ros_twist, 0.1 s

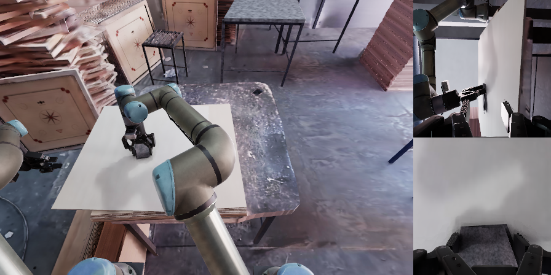R 512 278 89, -29 -5 -95, -11 99 -2, 73. L 430 630 128, 6 -99 -10, 0 10 -100, 46. Camera -60 -54 895, 64 3 -77, 3 -100 -2

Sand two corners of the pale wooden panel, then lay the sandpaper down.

right_twist: {linear: {x: -0.038, y: 0.041, z: 0.000}, angular: {x: 0.00, y: 0.00, z: -0.04}}
right_gripper: {position: 0.061}
left_twist: {linear: {x: 0.000, y: 0.000, z: 0.000}, angular: {x: 0.00, y: 0.00, z: 0.00}}
left_gripper: {position: 0.046}
